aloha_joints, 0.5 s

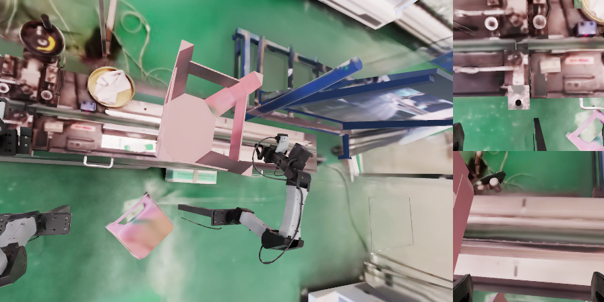R joints -11 74 80 -59 -13 -9, 330 -423 279, 63 12 -77, 8 -99 -9, 85. L joints 13 76 98 -84 6 11, 271 446 320, 49 1 -87, 1 -100 0, 98. Camera 122 209 1100, 18 -46 -87, 1 -88 47
[0.223, 1.322, 1.706, -1.458, 0.097, 0.191, 1.00, -0.184, 1.289, 1.394, -1.021, -0.230, -0.154, 0.87]

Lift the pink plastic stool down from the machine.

[0.223, 1.322, 1.706, -1.458, 0.097, 0.191, 1.00, -0.180, 1.294, 1.105, -0.477, -0.504, -0.108, 0.86]
